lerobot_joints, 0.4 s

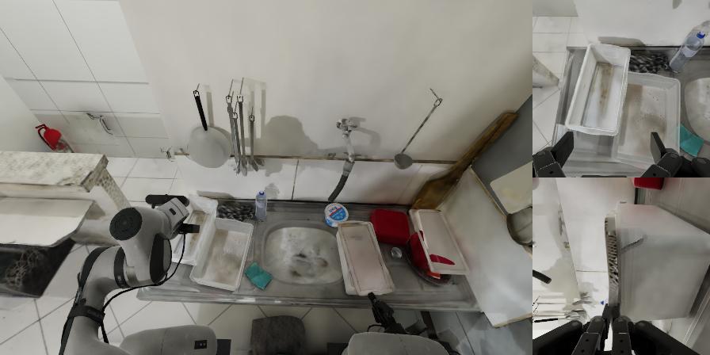R joints -3 -55 -139 -174 -1 132 -58, 220 -372 118, 92 39 -3, -3 -1 -100, 8. L joints 7 -64 3 -163 -2 126 10, 346 348 388, 46 -1 -89, -1 -100 0, 89. Camera -75 52 1162, 65 1 -76, 2 -100 1
{"right_j1.pos": -2.9, "right_j2.pos": -54.6, "right_j3.pos": -139.5, "right_j4.pos": -173.8, "right_j5.pos": -1.1, "right_j6.pos": 132.4, "right_j7.pos": -57.6, "right_grip.pos": 9, "left_j1.pos": 7.1, "left_j2.pos": -63.8, "left_j3.pos": 2.7, "left_j4.pos": -163.3, "left_j5.pos": -2.4, "left_j6.pos": 126.4, "left_j7.pos": 9.7, "left_grip.pos": 100}

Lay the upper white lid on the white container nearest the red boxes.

{"right_j1.pos": -3.1, "right_j2.pos": -55.5, "right_j3.pos": -139.7, "right_j4.pos": -173.4, "right_j5.pos": -0.9, "right_j6.pos": 132.4, "right_j7.pos": -57.9, "right_grip.pos": 0, "left_j1.pos": 7.1, "left_j2.pos": -63.8, "left_j3.pos": 2.7, "left_j4.pos": -163.3, "left_j5.pos": -2.4, "left_j6.pos": 126.4, "left_j7.pos": 9.7, "left_grip.pos": 100}
